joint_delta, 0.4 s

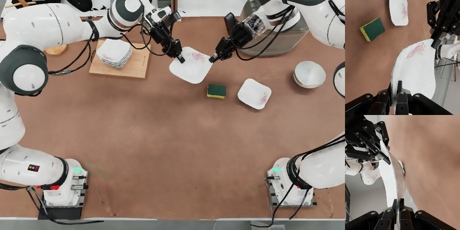R joints 18 17 -4 -111 63 88 -34, 434 -154 307, -50 78 -37, 8 -39 -92, 7. L joints -12 36 -31 -85 -38 109 17, 448 -22 287, -52 -62 -58, -37 -45 81, 10. Camera -92 7 1032, 36 1 -93, 0 -100 -1

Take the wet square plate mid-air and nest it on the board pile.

R500499500501500498501523 L498500500502498500499490
